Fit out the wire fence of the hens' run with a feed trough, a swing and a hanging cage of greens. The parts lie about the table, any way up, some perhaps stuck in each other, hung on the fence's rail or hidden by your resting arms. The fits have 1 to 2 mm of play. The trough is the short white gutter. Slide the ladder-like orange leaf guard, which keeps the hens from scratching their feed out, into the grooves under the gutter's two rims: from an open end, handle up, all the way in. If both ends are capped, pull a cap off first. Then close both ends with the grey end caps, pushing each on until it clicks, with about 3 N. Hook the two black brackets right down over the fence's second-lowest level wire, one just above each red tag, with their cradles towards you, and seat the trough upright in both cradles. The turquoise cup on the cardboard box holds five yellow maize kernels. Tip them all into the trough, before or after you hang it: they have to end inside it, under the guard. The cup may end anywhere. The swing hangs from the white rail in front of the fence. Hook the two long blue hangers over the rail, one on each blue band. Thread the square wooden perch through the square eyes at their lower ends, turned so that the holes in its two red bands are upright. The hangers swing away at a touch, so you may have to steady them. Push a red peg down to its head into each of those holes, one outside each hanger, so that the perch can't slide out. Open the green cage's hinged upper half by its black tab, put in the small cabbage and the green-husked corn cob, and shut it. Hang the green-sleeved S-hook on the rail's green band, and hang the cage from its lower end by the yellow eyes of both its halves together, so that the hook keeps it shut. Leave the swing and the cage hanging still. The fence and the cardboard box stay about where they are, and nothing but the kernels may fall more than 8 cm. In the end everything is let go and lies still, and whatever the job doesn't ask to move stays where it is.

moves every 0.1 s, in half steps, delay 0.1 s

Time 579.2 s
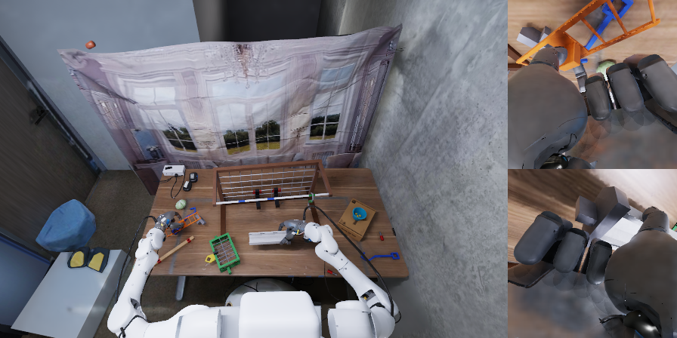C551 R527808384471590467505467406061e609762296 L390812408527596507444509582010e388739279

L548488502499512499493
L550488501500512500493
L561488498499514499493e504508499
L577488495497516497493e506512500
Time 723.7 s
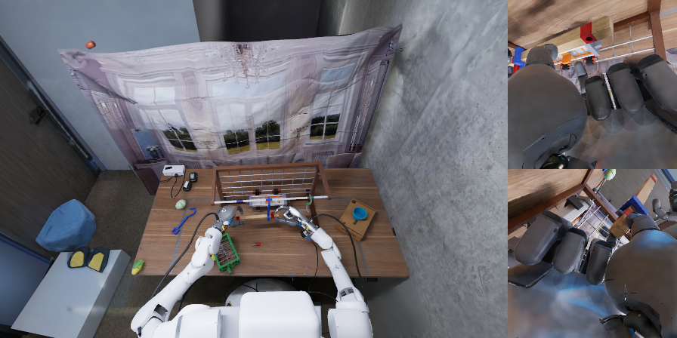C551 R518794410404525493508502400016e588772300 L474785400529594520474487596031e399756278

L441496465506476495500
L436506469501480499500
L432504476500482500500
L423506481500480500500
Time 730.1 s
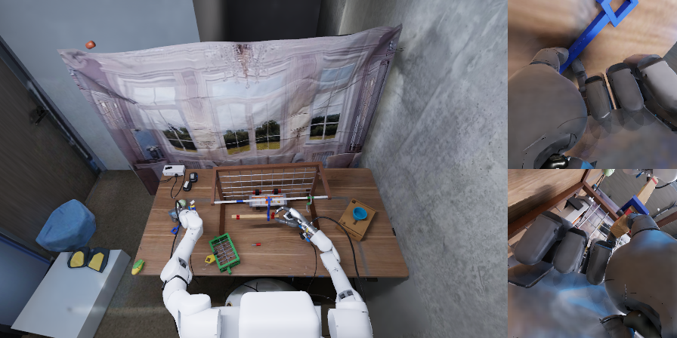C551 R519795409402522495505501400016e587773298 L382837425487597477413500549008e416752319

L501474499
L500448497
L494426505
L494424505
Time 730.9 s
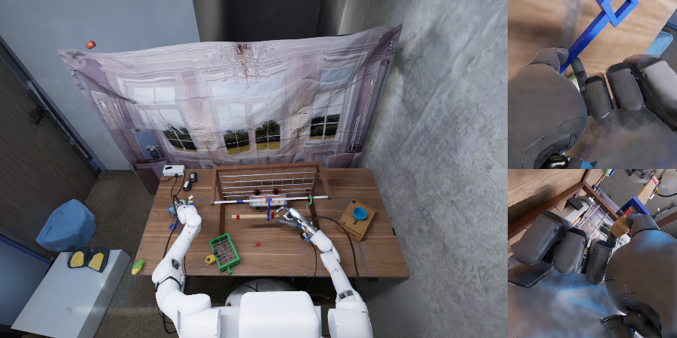C551 R519795409402522495505501400016e587773298 L383824424487596477413500550008e410749317

L496494501
L497494503
L497496503
hold
hold
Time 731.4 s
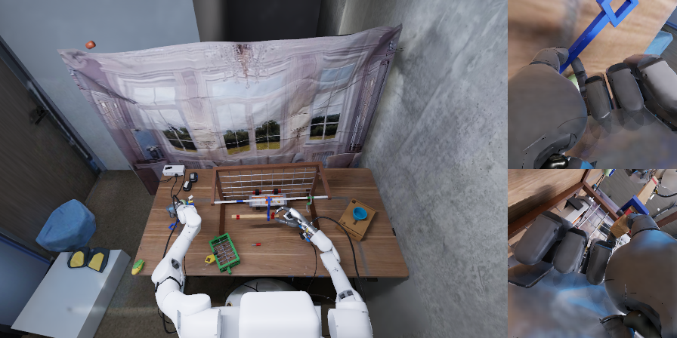C551 R519795409402522495505501400016e587773298 L382824424487596477413500550008e408749315

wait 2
L518474467506504489495
L538450429511510479495
L539440407515514475495
L542442404515516475495
L543440408518516475495
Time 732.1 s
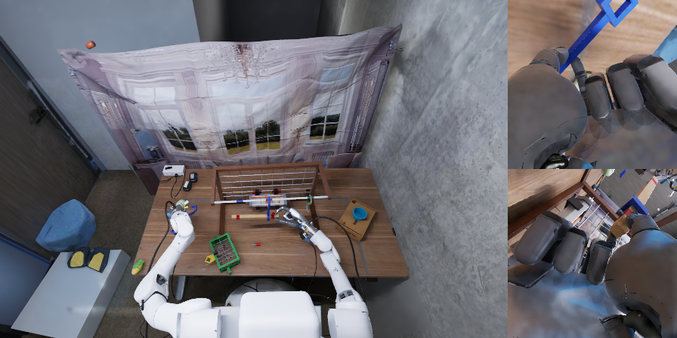C551 R519795409402522495505501400016e587773298 L391814413501599486418509556008e397747298

L545438413519516474495
L543442417517514474495
L541444421517514474495
L544446430518514472495
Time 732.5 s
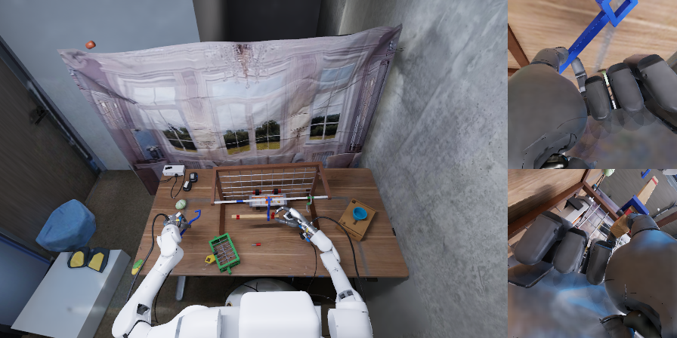C551 R519795409402522495505501400016e587773298 L402801398520598498428516567008e391744273

L544452432518514470495
L543454441518514470495
L542456448518514470495
L544456457517514468495
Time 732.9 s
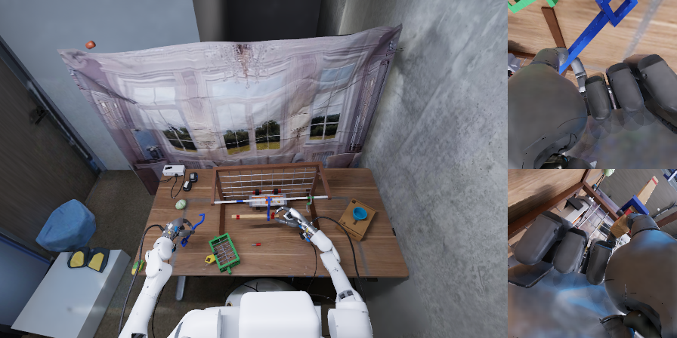C551 R519795409402522495505501400016e587773298 L413791387540591508440520578008e395748254

L543458461515512469495
L542460469517512471495
L546462474518514470495
L546466479518514470495
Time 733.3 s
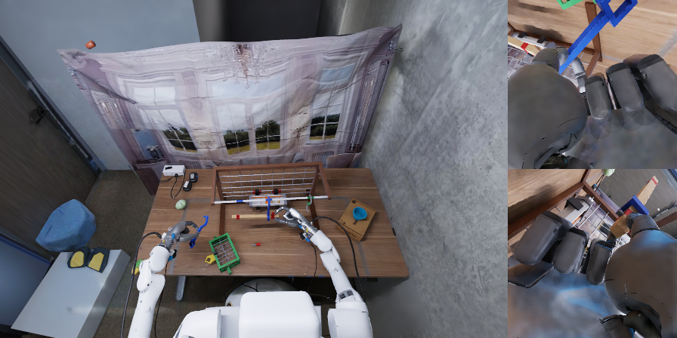C551 R519795409402522495505501400016e587773298 L423781380560579513454521586008e402753244

L544468486517514471495
L546470493518514470495
L548470499518516470495
L551474508517516468495e517528528
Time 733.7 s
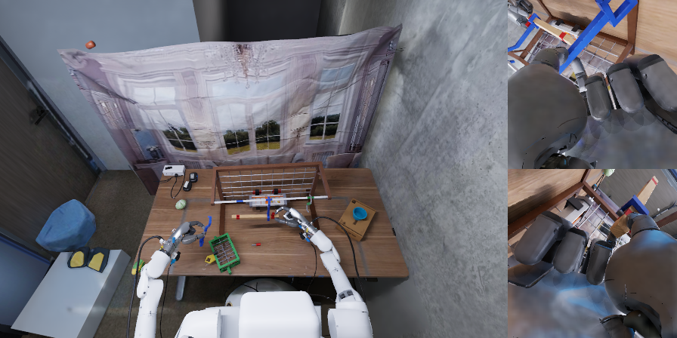C551 R519795409402522495505501400016e587773298 L433774378577562515468517593007e407758244

L550474513518516470495
L549478520517514471495
L543482523514512474495
L535486520512510481495
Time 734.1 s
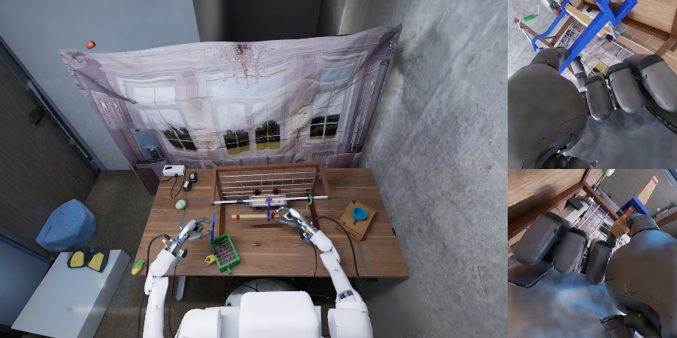C551 R519795409402522495505501400016e587773298 L443768380589543513481511598007e411764250

L526490519511508485495
L520492519508508488495
L518494516506506489495
L515494513505504490495
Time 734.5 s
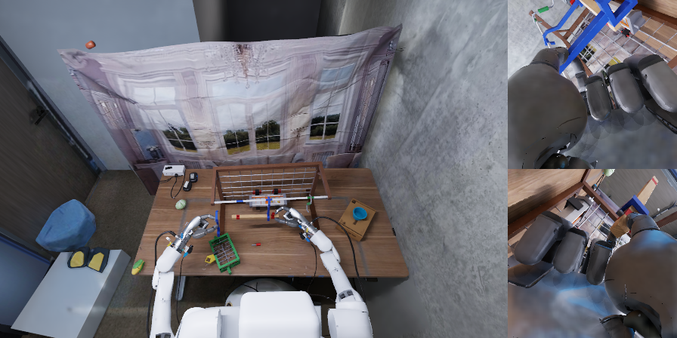C551 R519795409402522495505501400016e587773298 L447767384594533510487506599007e414768258

L515496511503504492495
L512496510505504493495
L512494510505504493495
L511494509505504493495
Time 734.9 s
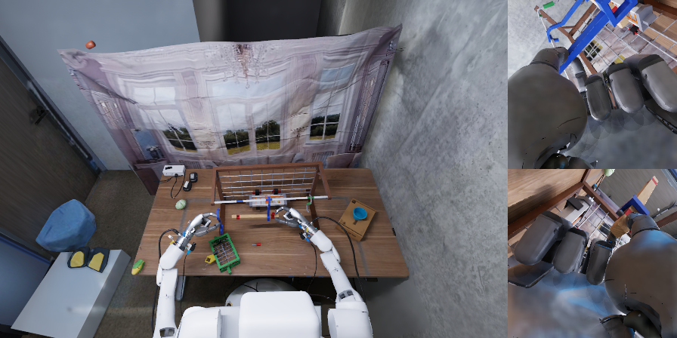C551 R519795409402522495505501400016e587773298 L450766386595528509490504599007e415770262

L507496505
L504498502
hold
hold
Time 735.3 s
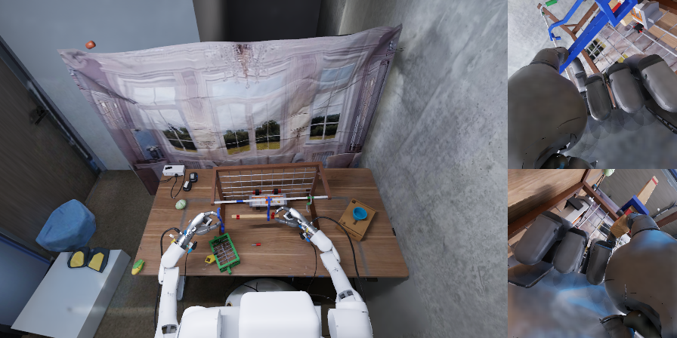C551 R519795409402522495505501400016e587773298 L451766387596526508491502600007e416771265

hold
L505500526
L508500553
L510500558
L512500551
L514504544
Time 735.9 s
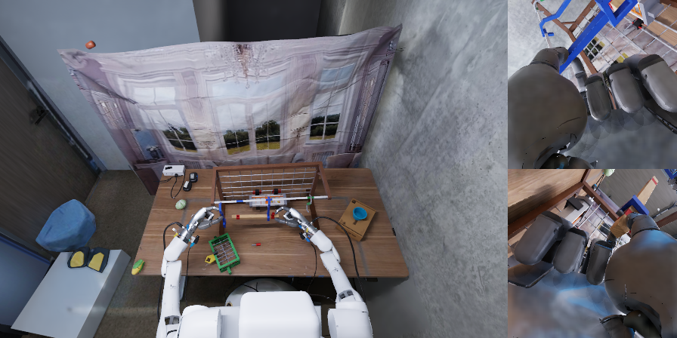C551 R519795409402522495505501400016e587773298 L452766395596526508491502600007e417771272

L513506537
L509504527
L508506520
L509508516
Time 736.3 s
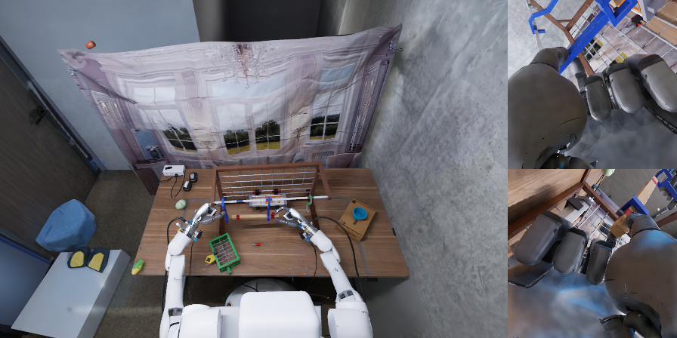C551 R519795409402522495505501400016e587773298 L455767402596526508491502600007e419772279

L509510513
L507506510
L503508506
L501512504
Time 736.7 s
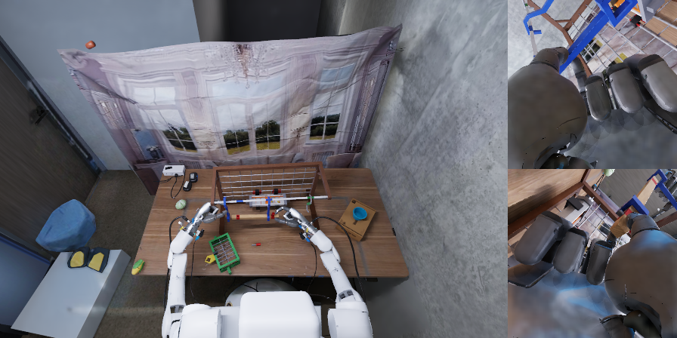C551 R519795409402522495505501400016e587773298 L456769404596526508491502600007e420772281

L501516504
L501512504
L501506501
hold
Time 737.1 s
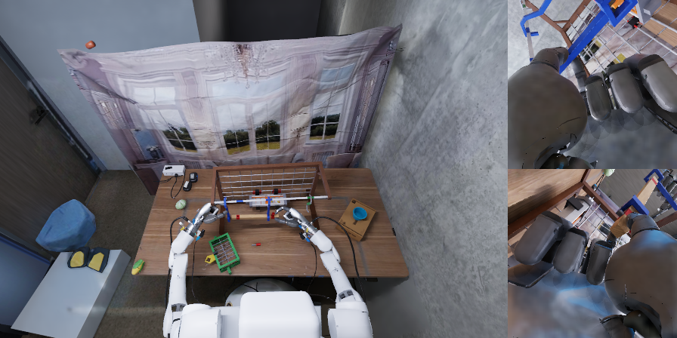C551 R519795409402522495505501400016e587773298 L456771405596526508491502600007e420772282

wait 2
L506498500501498504495
L511496500500498508495
L510494499498500507495
L510496499498500507495
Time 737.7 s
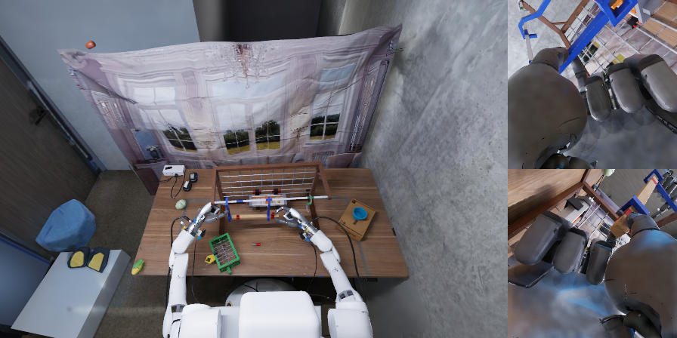C551 R519795409402522495505501400016e587773298 L458771405595529509490502600007e420772282

L511498500500498508495
L510498499500500506495
L511500498
L513502499
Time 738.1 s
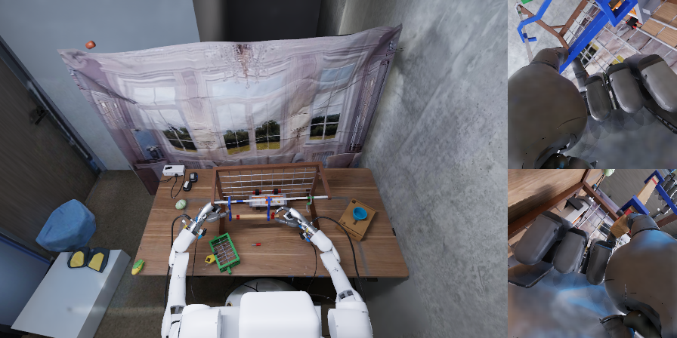C551 R519795409402522495505501400016e587773298 L460770405594533509490502599007e419772280

L511502500
L511502500
L513502502
L510502499
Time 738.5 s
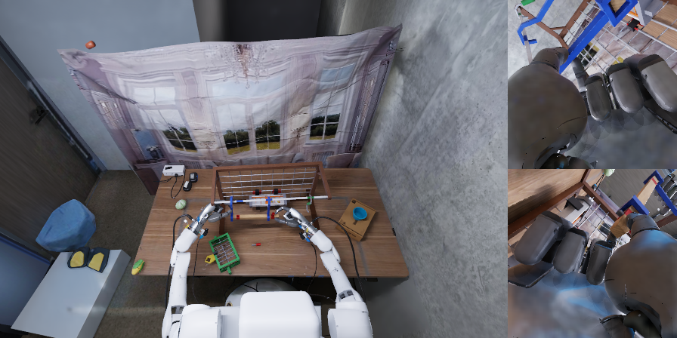C551 R519795409402522495505501400016e587773298 L462770405594533509490502600007e420772280

L510502499
L513502499
L511502500
L506502500
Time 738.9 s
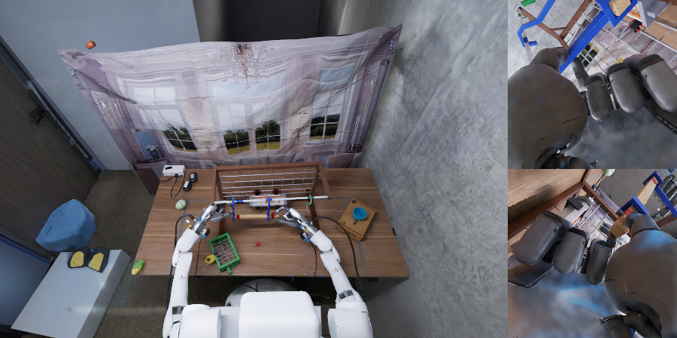C551 R519795409402522495505501400016e587773298 L464770405594533509490502600007e421773280

hold
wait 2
L508504500501498499495
R499498499500500497490 L517506501502498496495
R499498499500500494490 L524510500
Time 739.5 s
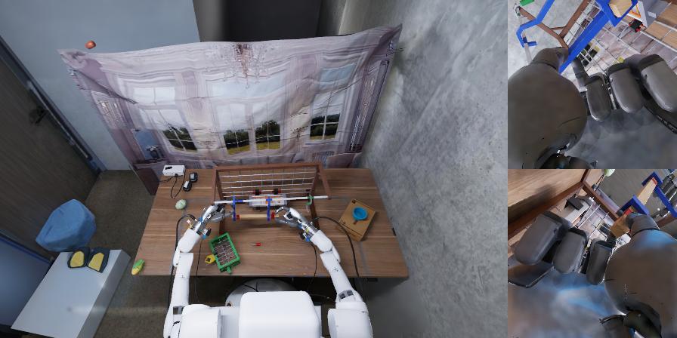C551 R519795409403522495505500400016e587773298 L466771406594532510489501599007e422773280

R501496499502500493490 L524510500500500494495
L514506498
L513506499
R500498500500500497490 L511506500500500497495
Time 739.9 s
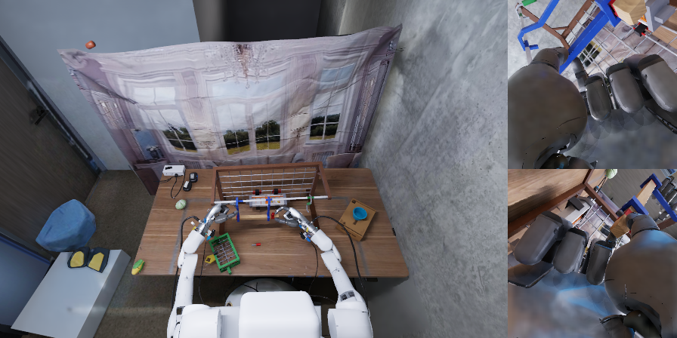C551 R519795409403525495505501400016e588773297 L469772405595530510489501599007e424774280

R500496500500500494490 L514506501
L514504501499500496495
R500496500502500496490 L514502501
L514504501502500496495
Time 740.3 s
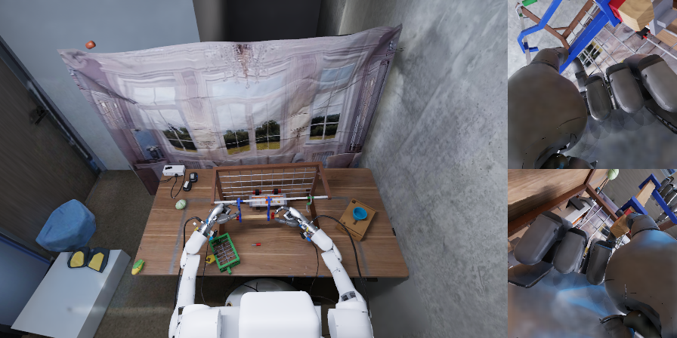C551 R519794409404527495505501400016e589773296 L472773406596528510489502599007e426775280

L511504500
L504502502
hold
hold
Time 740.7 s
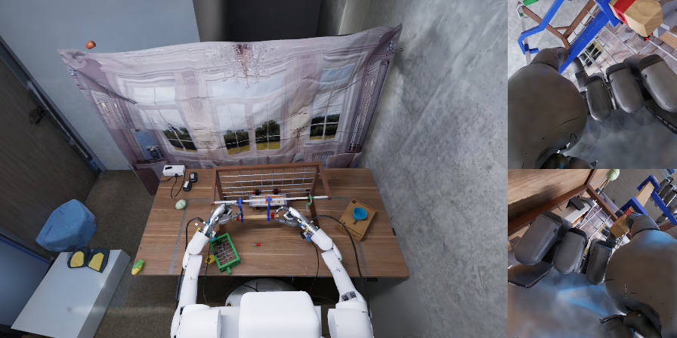C551 R519794409404528495505501400016e590773296 L474774406596526510489501599007e427776280

hold
hold
L500500500500500500519
L500500500500500500519
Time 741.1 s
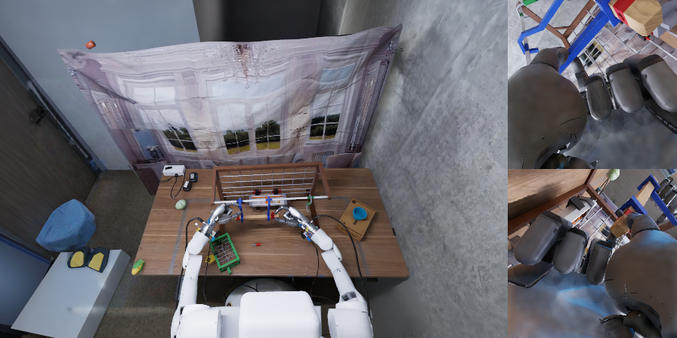C551 R519794409404528495505501400016e590773296 L474774406596526510489501599008e427776280

L500500500500500500512
hold
hold
hold
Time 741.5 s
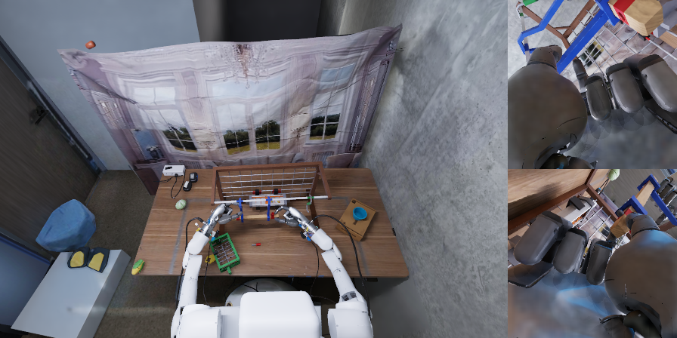C551 R519794409404528495505501400016e590773296 L474774406596526510489501599021e427775280

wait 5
L478494496
L454488494
L441488489498498504500
L446494482498498510500
L475508464496500522500
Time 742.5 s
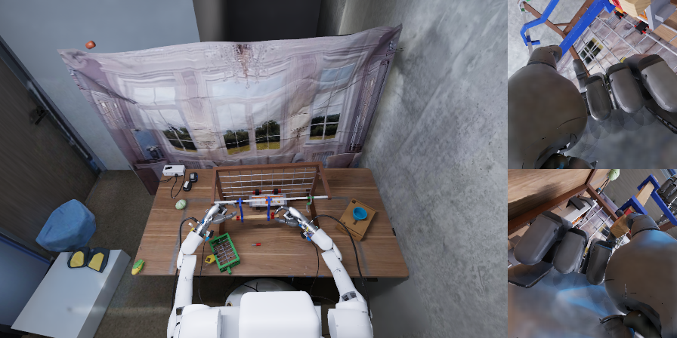C551 R519794409404528495505501400016e590773296 L466771404596527510489501599021e423774279

L499522452496500534500
L516528447497502538500
L522528450496502537500
L526530454496500537500
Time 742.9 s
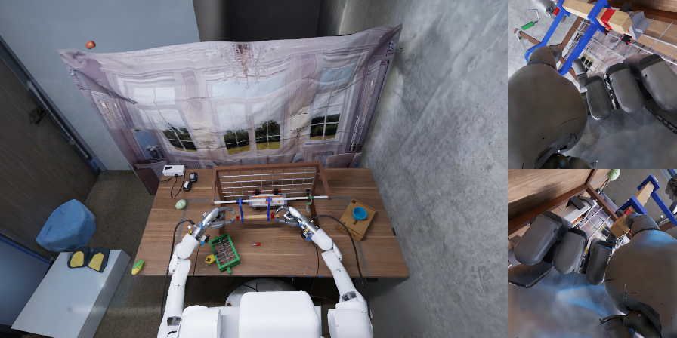C551 R519794409404528495505501400016e590773296 L466775396587549509489501599021e417771270

L529532457496500537500
L533534462496502537500
L537536466496502537500
L542536469497502535505
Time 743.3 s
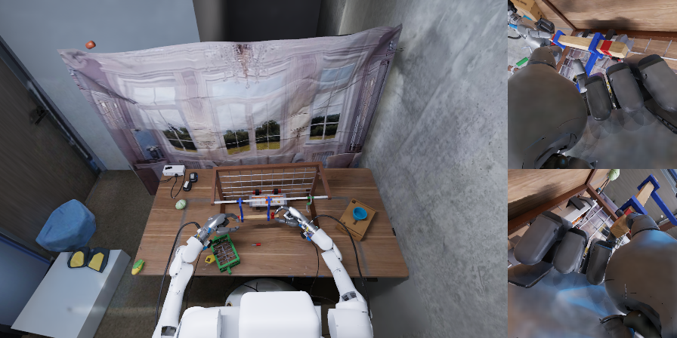C551 R519794409404528495505501400016e590773296 L471783389570571507488501599021e413768262

L545538472497502535505e478482493
L545540475497502535500e479484503
L546540476496504537500
L549542479494504535500
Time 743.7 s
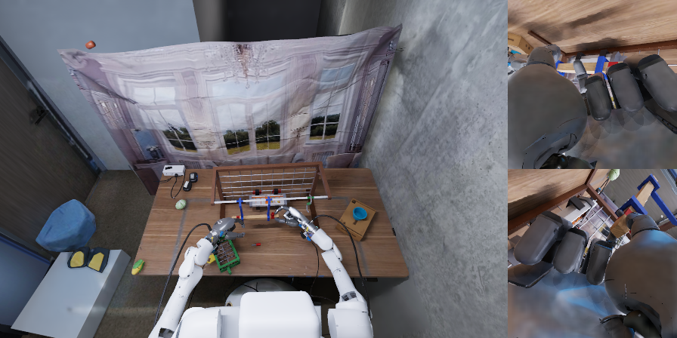C551 R519794409404528495505501400016e590773296 L477792385549587506488500599025e410766262

L549538485496504534500
L549540488496504534500
L549542491496504534500
L551544494496504534500
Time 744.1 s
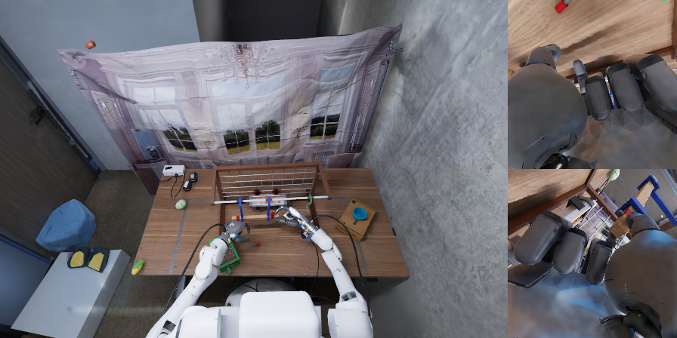C551 R519794409404528495505501400016e590773296 L484801383524597503488500599025e410767269

L552546498496504534500
L551544502495504529500
L545540505496504525500
L535532506496504520500
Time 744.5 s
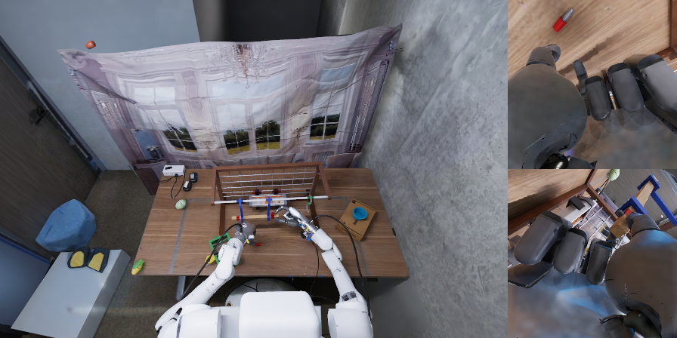C551 R519794409404528495505501400016e590773296 L490810384499600500489500599025e416770280

L527528505495502515500
L518522508498500513500
L517518506500502511500
L514516503500502508500
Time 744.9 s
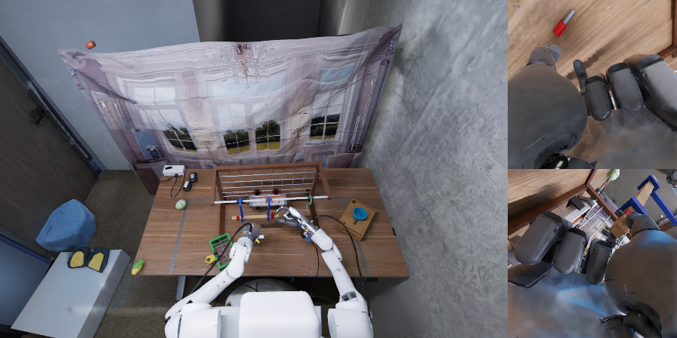C551 R519794409404528495505501400016e590773296 L494815385487599498489500599025e423773287

L510514505498500507500
L508514503498500507500
L510512505498500507500
L508512503498500507500
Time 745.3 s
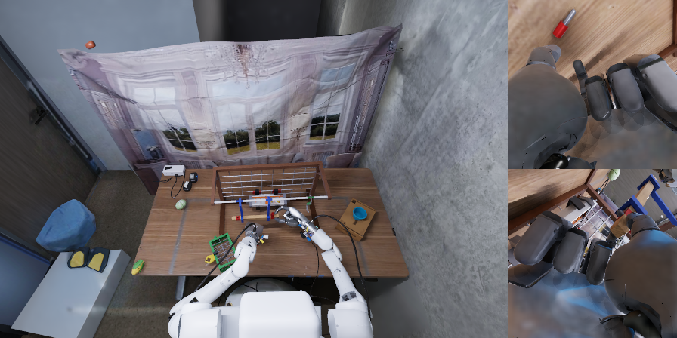C551 R519794409404528495505501400016e590773296 L496818386482598498490500599025e426773290

L506506503
hold
hold
hold
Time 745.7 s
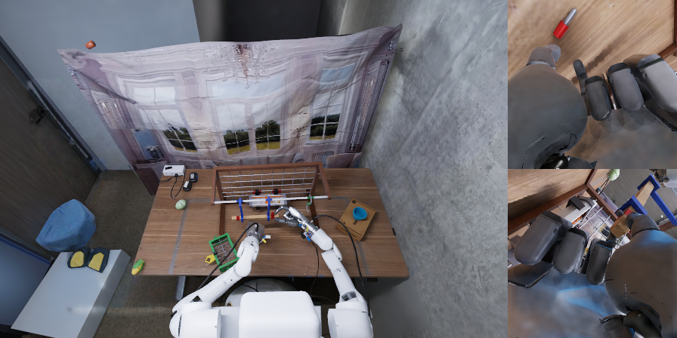C551 R519794409404528495505501400016e590773296 L497819387479598497490501599025e427774291

hold
L501530499500508500500
L501560499500516500500
L490566495500516503500
L485554498500508503500
L486548499499504501500
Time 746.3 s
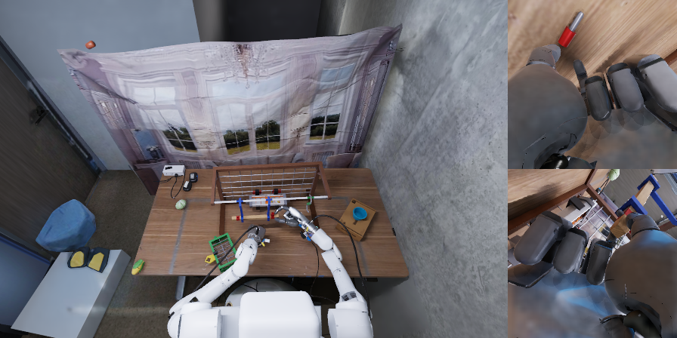C551 R519794409404528495505501400016e590773296 L498828387479598500499500600025e425773290

L489540497
L489532497
L493520498
L496514498
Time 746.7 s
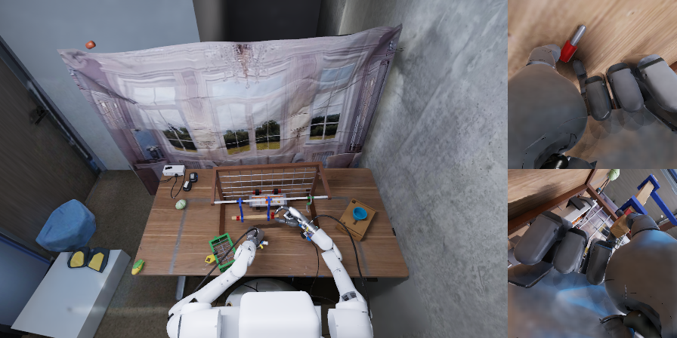C551 R519794409404528495505501400016e590773296 L496835387479598499500501600025e424773289

L499510499500500500490
L500508497500502500490
L500504497500502500480
L500504497500500500484
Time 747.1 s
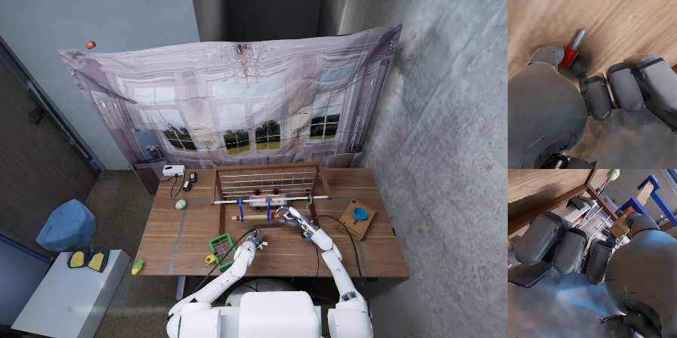C551 R519794409404528495505501400016e590773296 L496837387479598500501501600015e424773288

L499502499500500500490
L499502499500500500490
L500502497500500500490
L500474497
L500448497
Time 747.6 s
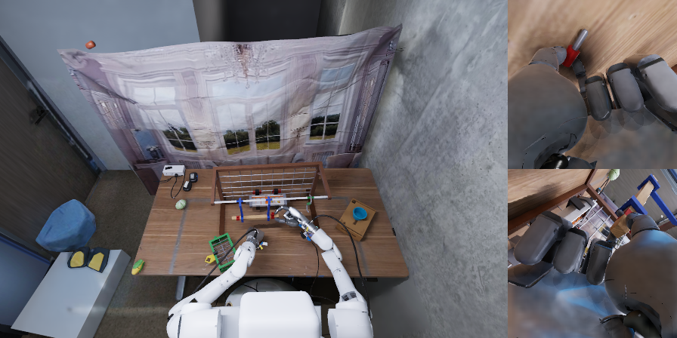C551 R519794409404528495505501400016e590773296 L496836386479598499501501600012e424773288

L500426506
L500422511
L500448511
L498476510
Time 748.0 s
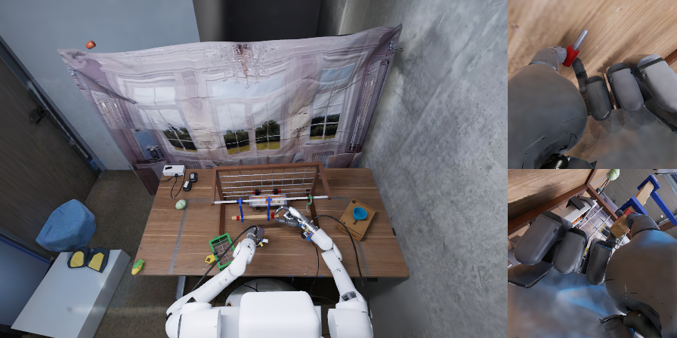C551 R519794409404528495505501400016e590773296 L496825385479598499501501600012e423772290

L496494504
L497496503
L498496504
L498496504
L500496503
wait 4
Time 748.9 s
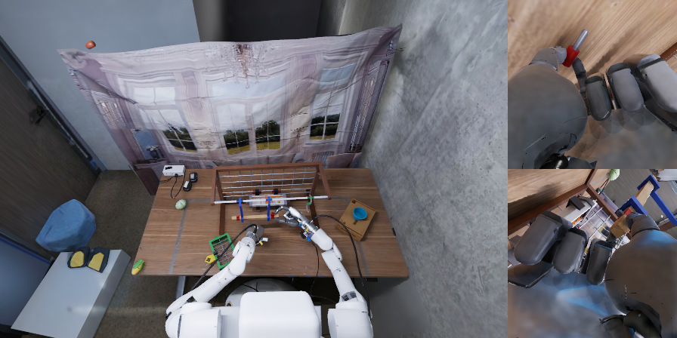C551 R519794409404528495505501400016e590773296 L496823386479598500501501600012e421771289

L491470473504500483490
L484442444506498468490
L467436438507496463490
L466442442506496465490
L462448456506496465490
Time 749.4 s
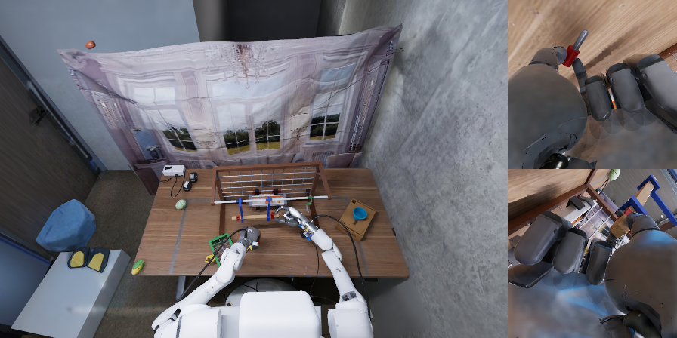C551 R519794409404528495505501400016e590773296 L494812378502600503499497600012e412767277

L465450465506498465490
L459454476507496466490
L460456483507496466491
L459462491506496465491
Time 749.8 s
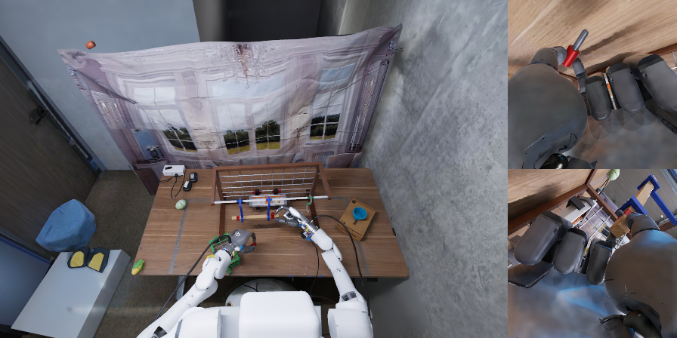C551 R519794409404528495505501400016e590773296 L490800372530595508497493600012e402759261

L459466500504496466491
L459468508504494466491
L461468514506494465491
L462472524506494462491
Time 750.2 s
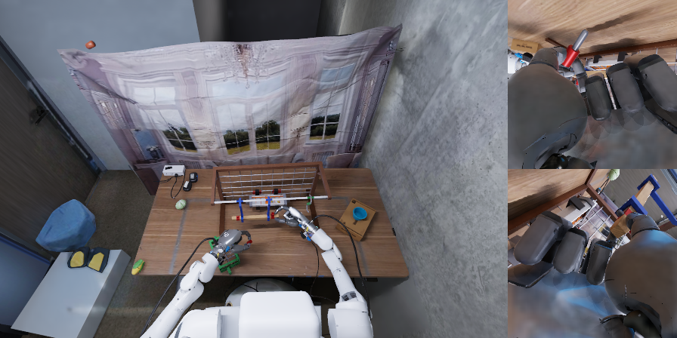C551 R519794409404528495505501400016e590773296 L485791372554584512493490599012e401755252

L463474531506496462491
L464476541506496465491e510518520
L465474548507494463491
L468478557506496462491
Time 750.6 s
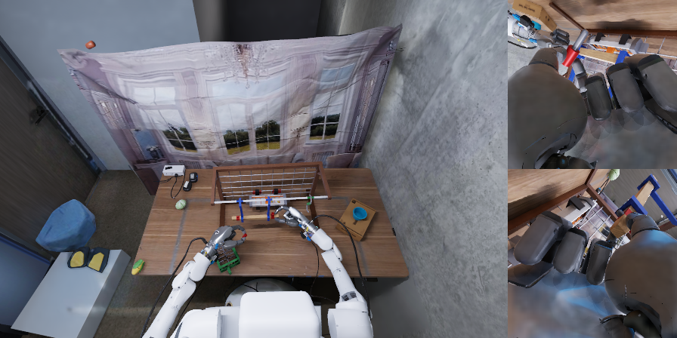C551 R519794409404528495505501400016e590773296 L478785378574565517488489599012e404758254

L471482562506496462491
L472484570506496465491
L476486568506498468491
L484492556505498476491
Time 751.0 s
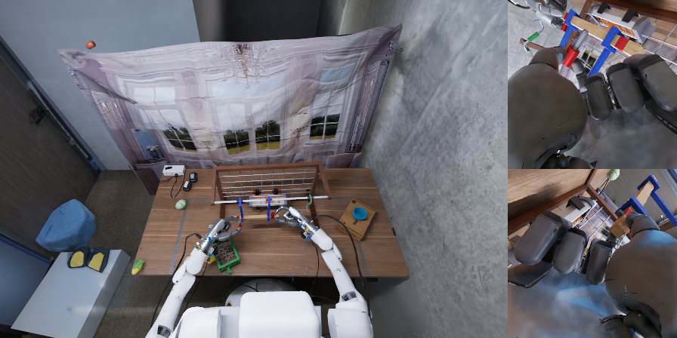C551 R519794409404528495505501400016e590773296 L473780389588543520483489598012e409765263

L488494549505498482491
L491496541502500485491
L491498535502500487491
L493498528502498490491
